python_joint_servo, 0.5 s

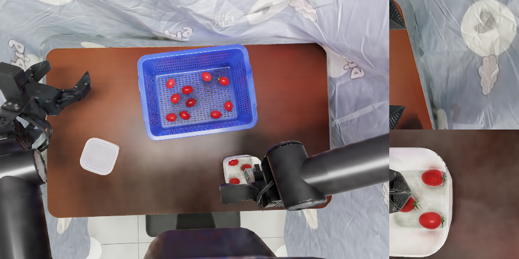R joints -46 -38 127 -116 -49 59 -31, 30 -182 38, 2 0 -100, 100 9 2, 0. L joints 25 8 20 -104 -4 16 -35, 369 342 162, 77 -21 -60, -28 -96 -2, 103. Camera 169 23 788, 2 -3 -100, -2 -100 3
right.servo_j([-0.797, -0.665, 2.208, -2.019, -0.854, 1.030, -0.539])
right.gripper.move(0.000)
left.servo_j([0.439, 0.132, 0.356, -1.813, -0.077, 0.284, -0.604])
left.gripper.move(0.103)

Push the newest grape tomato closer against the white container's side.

right.servo_j([-0.693, -0.663, 2.187, -1.977, -0.805, 1.026, -0.744])
